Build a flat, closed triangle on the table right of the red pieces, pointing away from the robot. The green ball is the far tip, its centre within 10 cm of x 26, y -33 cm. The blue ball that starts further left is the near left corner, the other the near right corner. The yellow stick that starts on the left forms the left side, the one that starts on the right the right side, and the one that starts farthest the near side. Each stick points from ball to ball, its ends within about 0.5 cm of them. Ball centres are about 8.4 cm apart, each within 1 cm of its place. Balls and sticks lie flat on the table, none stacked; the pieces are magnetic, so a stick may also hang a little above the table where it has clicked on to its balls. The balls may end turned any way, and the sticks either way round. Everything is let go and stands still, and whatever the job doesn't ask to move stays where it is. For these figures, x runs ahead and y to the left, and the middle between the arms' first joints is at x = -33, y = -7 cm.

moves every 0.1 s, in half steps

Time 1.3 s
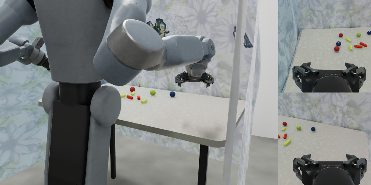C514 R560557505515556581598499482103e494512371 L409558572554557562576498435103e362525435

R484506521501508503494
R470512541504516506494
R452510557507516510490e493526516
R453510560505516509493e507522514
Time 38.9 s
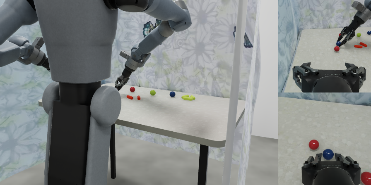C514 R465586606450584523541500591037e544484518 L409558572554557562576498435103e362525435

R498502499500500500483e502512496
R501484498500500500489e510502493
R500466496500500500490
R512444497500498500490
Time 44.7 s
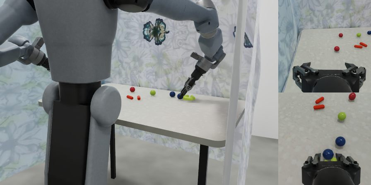C514 R558586579446584509516499599046e567485496 L409558572554557562576498435103e362525435

R499482502499502497500
R499466502
R498460505499510488500
R495468506495520478500
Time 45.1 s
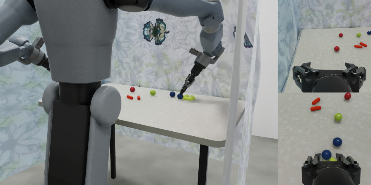C514 R559581580453587512523500597046e570479494 L409558572554557562576498435103e362525435

R481470509494520475500e521430477
R473476512494520475500e508442493
R476484513492520474500
R478490514489520475500
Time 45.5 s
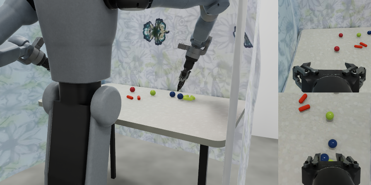C514 R556577583472595513539499592046e572468492 L409558572554557562576498435103e362525435

R477496518488520477500
R477498522488522477500
R482502520488520477500
R481502518490514482500
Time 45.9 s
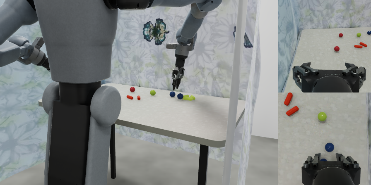C514 R552577587489599507552500585046e567465499 L409558572554557562576498435103e362525435

R487502514492512488500
R500504511496508494500
R500506511
R499508508
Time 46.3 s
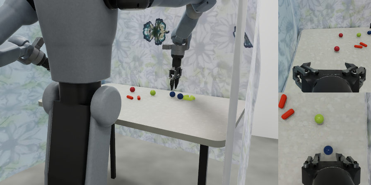C514 R551578590493600505556500583046e563465504 L409558572554557562576498435103e362525435

R496506505
R497508503e491488509
R498510504e491488511
R503506503
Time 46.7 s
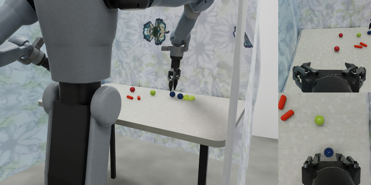C514 R549579590492600505556500583046e562465506 L409558572554557562576498435103e362525435

R505500502
R504500502
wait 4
R502514501503500499506
R501530503503500499506
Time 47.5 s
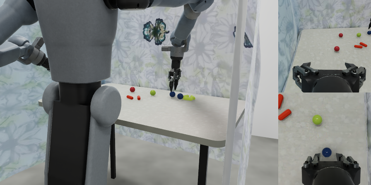C514 R550581591493600506556498583049e561466506 L409558572554557562576498435103e362525435

R495538496
R496534498
R497520501
R497512501
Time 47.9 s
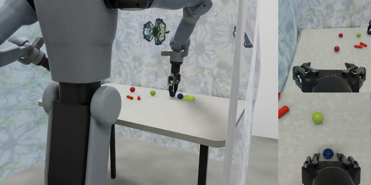C514 R550586591493600506556499583051e561469507 L409558572554557562576498435103e362525435

R499504502499500502486e491490509
R498502499499500502486e491488511
R506500501499500497475
R503500499501500498483
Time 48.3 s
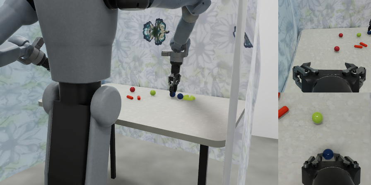C514 R550587591493600506556499583034e560467508 L409558572554557562576498435103e362525435

R501484498500500500489
R501468494500500500490
R518452490500504500490
R528450477500508500490e518454475
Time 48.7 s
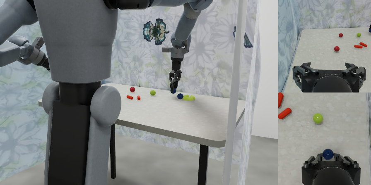C514 R551580590493600506557499582034e562463505 L409558572554557562576498435103e362525435

R542462466500510500490e524456467
R549474461498508499490
R553486456498508499490
R553490456500510500490
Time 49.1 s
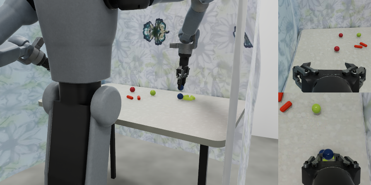C514 R561575582493600507563499578034e567457498 L409558572554557562576498435103e362525435

R554498454500510500490
R554502454500510500490
R553504456500510500490
R552506458500510500490
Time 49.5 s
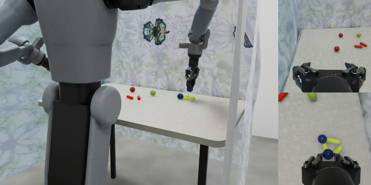C514 R572575573493600507568499573034e572456490 L409558572554557562576498435103e362525435

R531506475e506488487
R523514482500504500490e499492497
R524520485499504497490
R531522481
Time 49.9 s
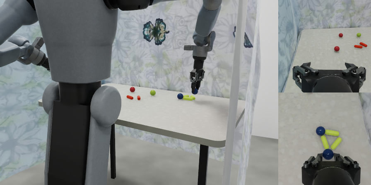C514 R577578570494600507570499571034e573456488 L409558572554557562576498435103e362525435

R518524490500504500490
R507524499
R499522502
R498514505500502500490
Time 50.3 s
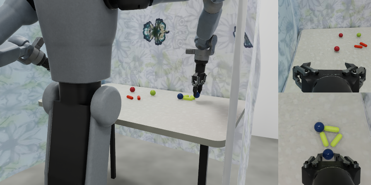C514 R579583569494600507571499570034e573458488 L409558572554557562576498435103e362525435

R497512507e490496517
R498512505e489494519
R503512503
R502508505
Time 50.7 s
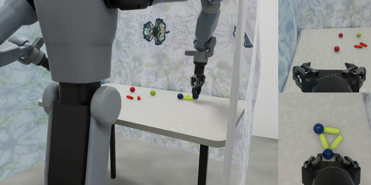C514 R578585570494600507572499570034e572458491 L409558572554557562576498435103e362525435

R500510504
R499506502
hold
hold
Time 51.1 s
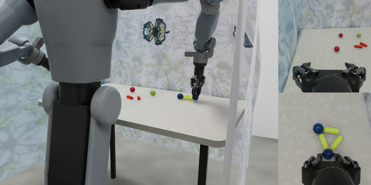C514 R578586570494600507572499570034e572459492 L409558572554557562576498435103e362525435

hold
R502504505
R503506508
R502504505500500500515
R502502501500500500515
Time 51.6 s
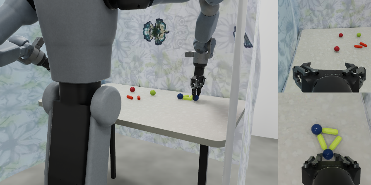C514 R579586571495600507572499570040e571459493 L409558572554557562576498435103e362525435

R500500500500500500512
Re494490508
R498482499e494478504
R500464500500500500500
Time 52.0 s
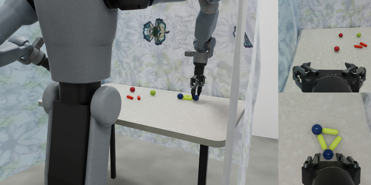C514 R578584572494600508572499570047e571457493 L409558572554557562576498435103e362525435

R481450509503504503500
R464450512506506507500
R444460521509504509500
R438472525509504509500
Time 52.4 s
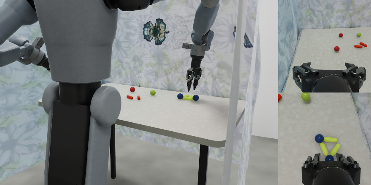C514 R571575575491599513574498567047e572453490 L409558572554557562576498435103e362525435

R432486524507504510500
R430492528508504510500e494490508
R430498528509504509500e493492510
R430500523507502508500
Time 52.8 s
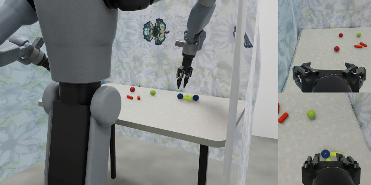C514 R558573581485597520576499564047e571452491 L409558572554557562576498435103e362525435

R430500523509504509500
R429502525509504509500
R428504522507504510500
R431504526507504510500
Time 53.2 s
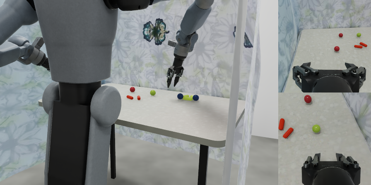C514 R545573588481594527579499562047e571454492 L409558572554557562576498435103e362525435

R429506525509504509505e487500518
R430508523509504509505e486498520
R438510520506502505500
R449512521506502505500
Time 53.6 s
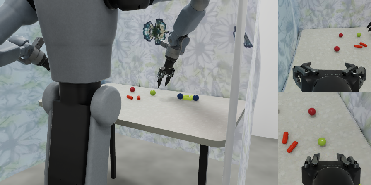C514 R533574593477591534580498560051e569455495 L409558572554557562576498435103e362525435

R456512515504502506500
R466514511502502505500
R473512512e484496521
R480512511502502501500e484490521
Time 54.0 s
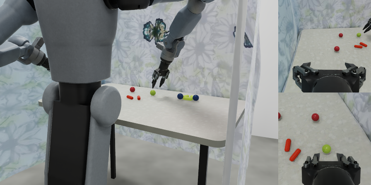C514 R526576596475590536581500559051e567457498 L409558572554557562576498435103e362525435

R490508507
R496508505
R494510504
R494512504
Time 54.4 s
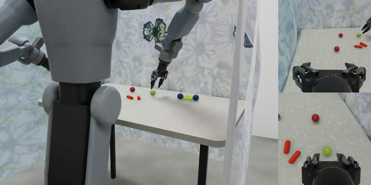C514 R524578597475590536581499559051e565457500 L409558572554557562576498435103e362525435

R494510504
R496508505e487488514
R496510505e484488515
R504508502
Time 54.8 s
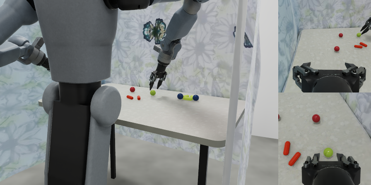C514 R523579598475590536581499559051e563456503 L409558572554557562576498435103e362525435

R504504500
hold
hold
hold
R498516505501502503500
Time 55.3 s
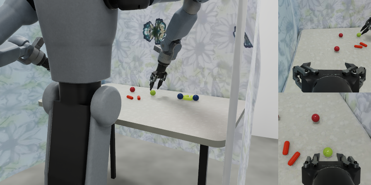C514 R523580598475590536581499559051e563457503 L409558572554557562576498435103e362525435

R493530510
R493536510
R492530512
R496516509500500500496
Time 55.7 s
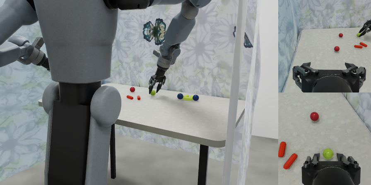C514 R522586600474590536581500558051e561461506 L409558572554557562576498435103e362525435

R498508505
R499502502500500500487
R497502501500500500489
R497502501500500500478
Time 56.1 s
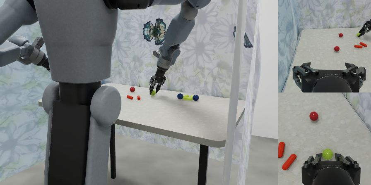C514 R522586601474590536581499558037e561461506 L409558572554557562576498435103e362525435

R498502499500500500483
R500484500500502500489
R503464499500504500490e501468494
R520448500500514500490e511460481
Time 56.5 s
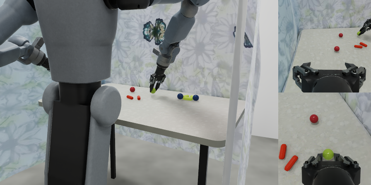C514 R522582601475589537583500556034e561459505 L409558572554557562576498435103e362525435

R540444498500524500490
R555458494500530500490
R560470494500530500490
R565486492499532502490
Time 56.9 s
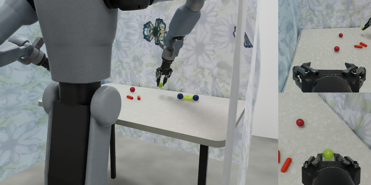C514 R534575600484589542593499537034e566454499 L409558572554557562576498435103e362525435

R569490494500534500490
R571496495500534500490e510490483
R567498493499534502490e508490488
R575500494500536500490
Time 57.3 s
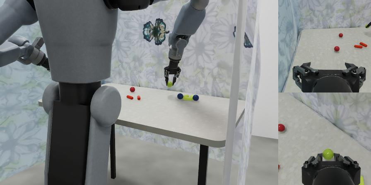C514 R548574599494589544599500512034e569453495 L409558572554557562576498435103e362525435

R579500496501536498490
R574500496500536500490
R572500497500536500490
R575506494500534500490
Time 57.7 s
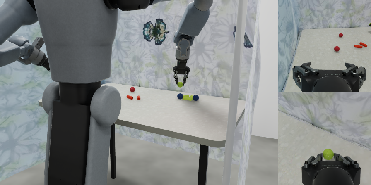C514 R563574598506590544599500486034e571455492 L409558572554557562576498435103e362525435

R574510492500534500490
R567520488500532500490
R549524489500524500490
R536524488500518500490
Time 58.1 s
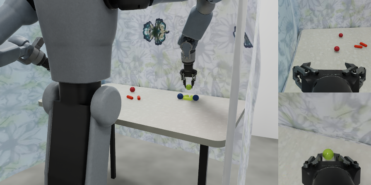C514 R575578596515590542594500467034e572458491 L409558572554557562576498435103e362525435

R523522488500516500490
R509524489500512500490
R500524489500508500490
R499518493500506500490
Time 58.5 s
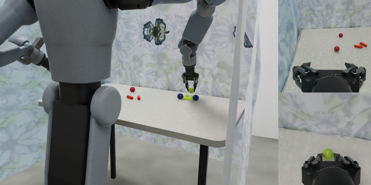C514 R578582594519589541591499460034e572461491 L409558572554557562576498435103e362525435

R495514496
R494512495
R494512493
R496510494
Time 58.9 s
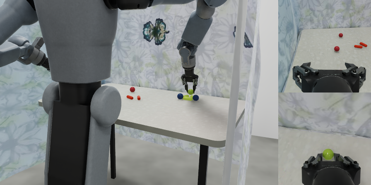C514 R577584594519589541591500459034e572462491 L409558572554557562576498435103e362525435

R498510495
R498512495
R498510495
R500506496
